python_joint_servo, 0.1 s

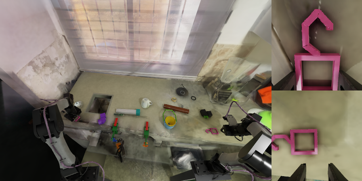R joints -48 78 42 -40 -14 -44, 202 -556 75, 34 -1 -94, -4 -100 0, 24. L joints 16 120 79 -43 -7 -42, 378 527 16, 6 14 -99, 86 -51 -2, 44. Camera -79 64 875, 64 -3 -77, -4 -100 0
right.servo_j([-0.841, 1.355, 0.730, -0.697, -0.251, -0.766])
right.gripper.move(0.024)
left.servo_j([0.288, 2.092, 1.380, -0.756, -0.115, -0.735])
left.gripper.move(0.044)

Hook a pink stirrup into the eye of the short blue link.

left.servo_j([0.358, 1.973, 1.400, -0.908, -0.060, -0.608])
left.gripper.move(0.033)
